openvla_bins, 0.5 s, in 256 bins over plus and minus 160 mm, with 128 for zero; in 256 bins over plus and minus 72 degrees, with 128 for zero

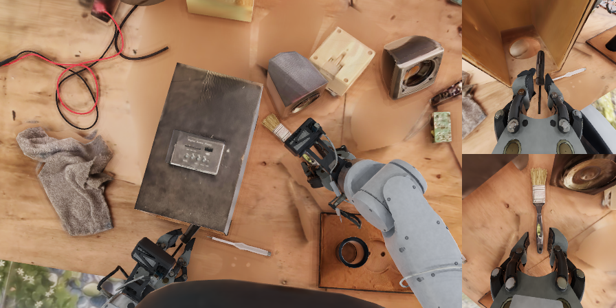R 165 10 1034, -37 -23 90, 72 -69 12, 37. L -87 161 958, 53 -68 50, 82 56 -10, 17. Camera 1054, 0 -18 -98

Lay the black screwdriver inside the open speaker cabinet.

126 127 139 128 128 128 80 153 87 145 123 124 118 0
